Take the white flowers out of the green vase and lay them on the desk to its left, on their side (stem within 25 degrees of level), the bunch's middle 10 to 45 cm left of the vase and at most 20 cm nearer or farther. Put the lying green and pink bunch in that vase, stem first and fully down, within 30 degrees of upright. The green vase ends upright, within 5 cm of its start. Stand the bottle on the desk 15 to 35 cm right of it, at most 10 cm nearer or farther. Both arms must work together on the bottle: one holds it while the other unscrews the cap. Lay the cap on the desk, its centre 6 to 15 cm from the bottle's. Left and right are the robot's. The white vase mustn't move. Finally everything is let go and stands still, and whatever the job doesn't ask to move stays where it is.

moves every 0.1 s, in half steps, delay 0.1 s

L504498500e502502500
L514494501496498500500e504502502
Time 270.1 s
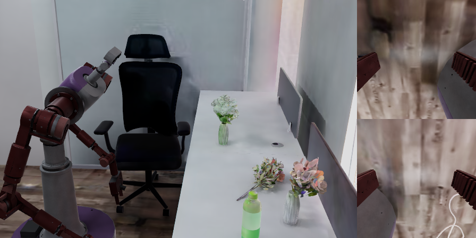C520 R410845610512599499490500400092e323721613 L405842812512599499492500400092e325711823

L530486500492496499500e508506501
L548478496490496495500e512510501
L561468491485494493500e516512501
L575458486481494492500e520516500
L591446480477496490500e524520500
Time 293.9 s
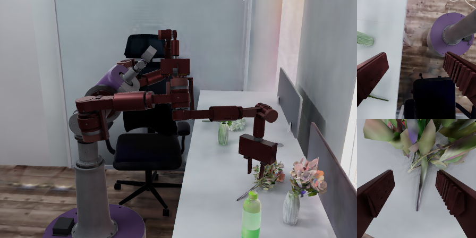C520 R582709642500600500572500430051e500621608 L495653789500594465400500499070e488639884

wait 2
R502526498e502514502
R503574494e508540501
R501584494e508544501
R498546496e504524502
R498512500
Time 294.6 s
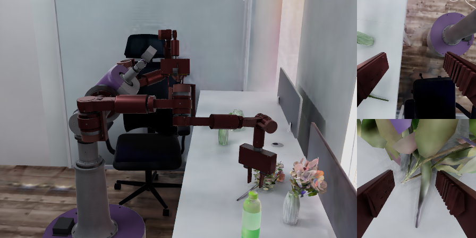C520 R582721641500600500572500430051e501626608 L495653789500594465400500499070e488639884

hold
hold
hold
R500500500500500500460
R500500500500500500460
R500500500500500500471
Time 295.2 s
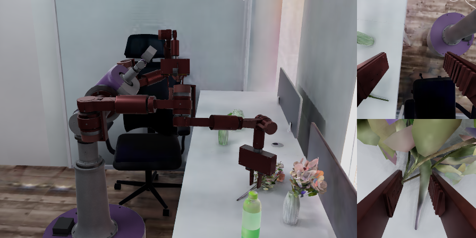C520 R582721641500600500572500430015e501626608 L495653789500594465400500499070e488639884

R500500500500500500485
R500500500500500500494
R500500500500500500495
R498500500500500500495
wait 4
R503444514506500496495e493472487
R502312544519498486495e470410452
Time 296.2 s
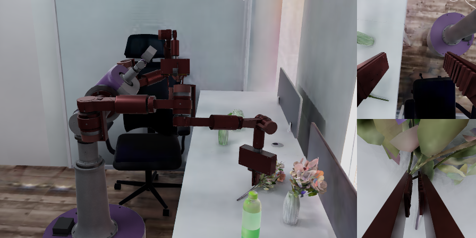C520 R583717643501600501572500431006e499622606 L495653789500594465400500499070e488639884

R489206561526494476495e444366426
R480244548520494476495e443388437
R485380517509496487495e471450470
R496476500
hold
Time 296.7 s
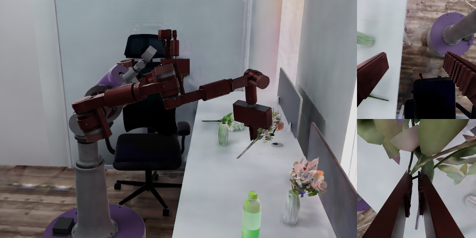C520 R580671652514598516574500433006e491604596 L495653789500594465400500499070e488639884

hold
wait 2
R504508520500500498495e504506506
R510528575503496490495e515524515
R513546649508492477495e524546524
R505542720519486466495e531564533
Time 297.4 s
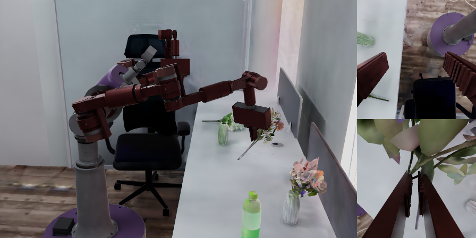C520 R582677667523596518575495434006e493609599 L495653789500594465400500500070e488639884

R485512772535482459495e533576539
R457466795549480458495e532582543
R428420785557478461495e526580544
R411388745559478467495e519572538
R411386678552480475495e513556529
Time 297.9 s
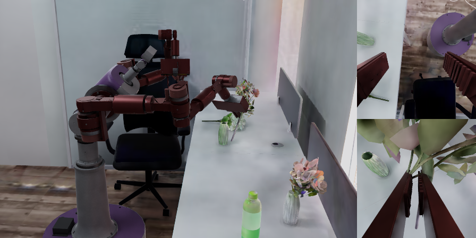C520 R569664739546564561583493444006e500626608 L495653789500594465400500500070e488639884

R438420602535488487495e505536516
R477470536514496495495e503514506
R497496506
hold
hold
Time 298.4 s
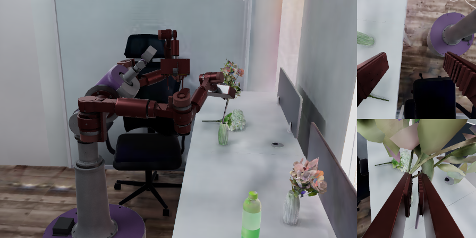C520 R562654752546551572585496448006e502636612 L495653789500594465400500500070e488639884

hold
R501500510506500498495e500514502
R505496538519498492495e503548510
R501492562533498485495e502584518
R494486569541496483495e498602522
R485480559539494483495e492596519
R487484535527496490495e493564513
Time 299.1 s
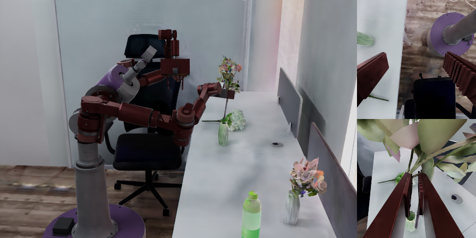C520 R562651765550523584586500449006e502649614 L495653789500594465400500500070e488639884

R493494513512498497495e497528506
R498502502
hold
hold
hold
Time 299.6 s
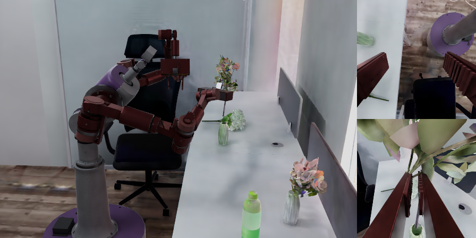C520 R561650767549518585587501450006e500657616 L495653789500594465400500500070e488639884

R506524505e499512506
R515572515e493536515
R513584517e491542515
R505546510e495522508
R498514502
hold
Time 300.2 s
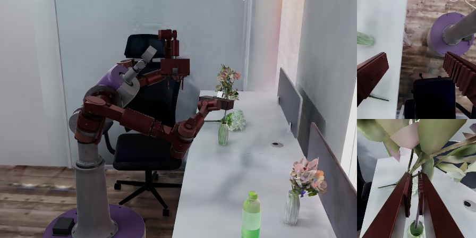C520 R563663769549518585587502450006e499664618 L495653789500594465400500500070e488639884

hold
hold
R506554499e492528501
R504656500e474578500
R494686499e468590501
R492600499e482548502
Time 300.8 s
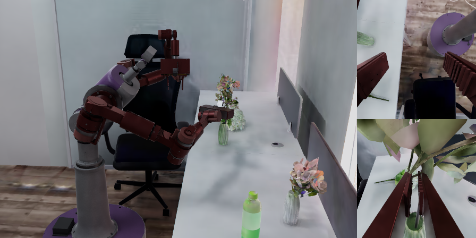C520 R563688769549518585586501450006e497671618 L495653789500594465400500500070e488639884

R498522498
hold
hold
hold
hold
R500500500500500500540
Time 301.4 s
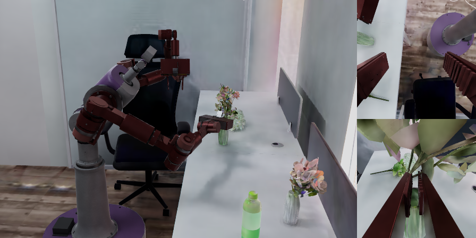C520 R563689769549518585586501450006e495676618 L495653789500594465400500500070e488639884

R500500500500500500540
R500500500500500500540
R500500500500500500540
R500500500500500500534
R500500500500500500513
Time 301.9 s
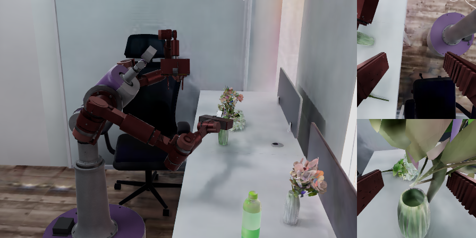C520 R563689769549518585586501450090e495676618 L495653789500594465400500500070e488639884

hold
hold
hold
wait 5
R495496490e499502488
R481492461e496496456
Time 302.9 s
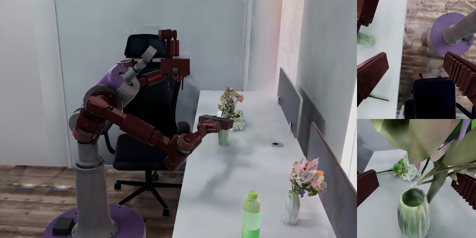C520 R562688769549517586587501450092e494675614 L495653789500594465400500500070e488639884

R466488431e493486422
R459486415e488478407
R457486421e485478415
R471492446e487484443
R490496477e494494476
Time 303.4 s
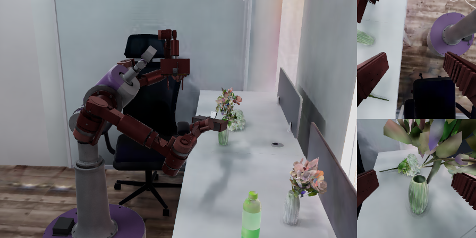C520 R552685752549517586587502450092e492672600 L495653789500594465400500499070e488639884

R498500494
hold
hold
hold
hold
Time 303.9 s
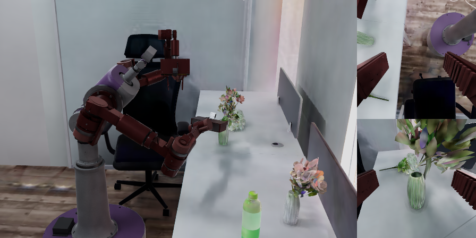C520 R552685751549518585587501450092e492672597 L495653789500594465400500499070e488639884

hold
hold
hold
hold
R507504491498502498500e500498494
R523512464498504498500e494492476
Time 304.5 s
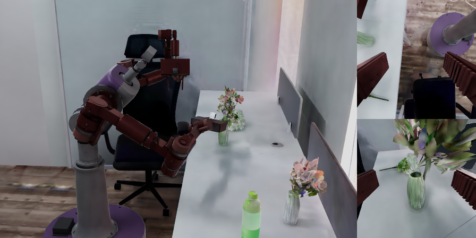C520 R553685751549518585586501450092e491670594 L495653789500594465400500499070e488639884

R544522424498508496500e486480447
R564534380498512494500e475470422
R575540341496514494500e464458403
R578540305496516494500e449448388
R572536273496518494500e432440379
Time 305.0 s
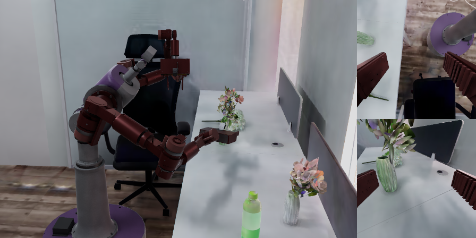C520 R568693717558517579581496441092e482662576 L495653789500594465400500499070e488639884

R558534246496518494500e412434375
R538526226496518494500e392432378
R511520212494518496500e372430386
R480514207496520500500e357430397
R451508213498520502500e345434414
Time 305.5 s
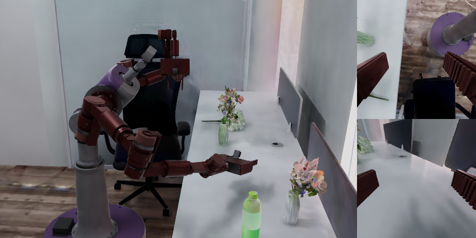C520 R574700647571518568570491429092e454646547 L495653789500594465400500499070e488639885

R422506227502518506500e336440433
R397504249505516508500e336448451
R380504279505516510500e337458469
R370504312507516509500e346466484
R369504344509514509500e361476497
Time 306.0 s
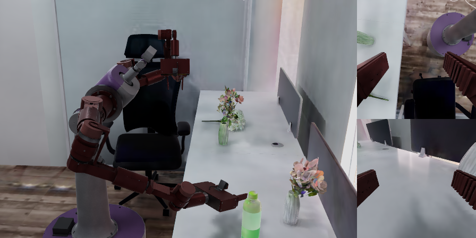C520 R547701585579520558559500420092e415633535 L495653789500594465400500499070e488639884

R380506379511512509500e380484506
R396510408509510507500e404488510
R421506440506508505500e431494510
R457498467504504502500e458498507
R483500487e486500503
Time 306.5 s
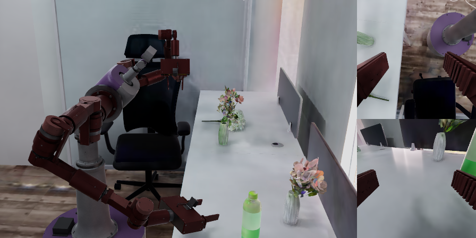C520 R523702563582521553552509415092e391629536 L495653789500594465400500500070e488639884

R496502498
hold
hold
hold
R511500483498502500500e508500499
R537494437494508499500e524502496
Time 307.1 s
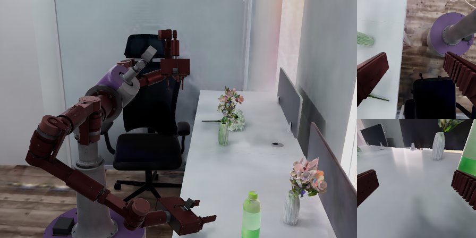C520 R523701562582521553552508415092e391630536 L495653789500594465400500500070e488639884

R563482390492512497500e543504492
R571472369490514495500e551506492
R564472382492514495500e548506494
R541482422496510496500e534506495
R518494470e514502499
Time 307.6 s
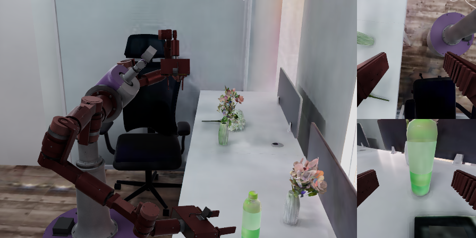C520 R539695533589520541541500409092e400630534 L495653789500594465400500500070e488639884

R504500496
hold
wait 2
R546510522e538508497
R630534569e608526497
R646542590e625532501
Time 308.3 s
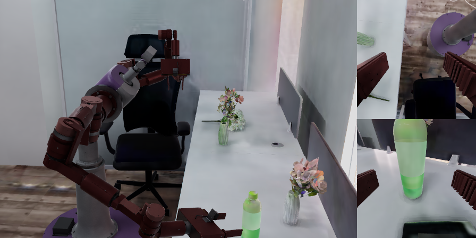C520 R551698537589521539540500409092e407632534 L495653788500594465400500500070e488639884

R577526555e569518504
R517508515
hold
hold
hold
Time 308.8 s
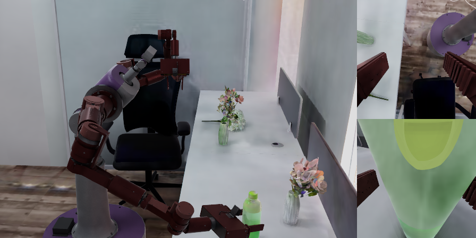C520 R562701547588520542543501410092e421635534 L495653789500594465400500499070e487639885

hold
hold
R500500498500500500460
R500500500500500500460
R498500500500500500460
R498502500500500500460
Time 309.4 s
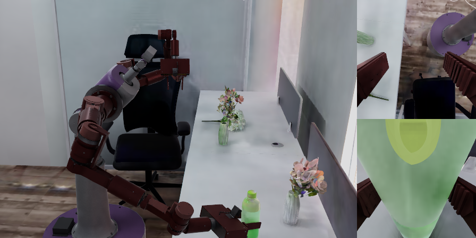C520 R562701546589520542542500409060e421635534 L495653789500594465400500499070e487639885

R500502498500500500460
R500500498500500500460
R498500500500500500460
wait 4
R500492506e494498498
R504466522500500502490e482490499
R507436538e470484498
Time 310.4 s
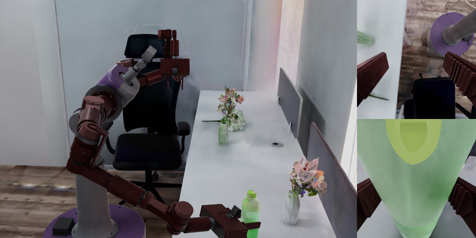C520 R562700548588522542542501409060e419634534 L495653789500594465400500499070e487639885

R509416541e464486499
R509416535e466490499
R504440522498500496490e476494500
R501474508e490496499
R500494500
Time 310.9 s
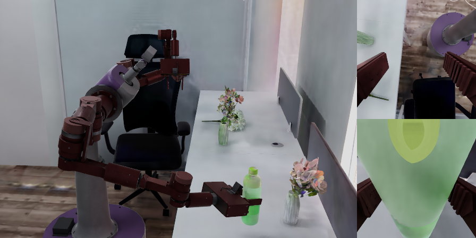C520 R564683556588521542543500410060e413632534 L495653789500594465400500499070e488639885

hold
hold
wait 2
R510502521500498500490e510502499
R533506588500490496490e540504503
R557512676498480494490e581510507
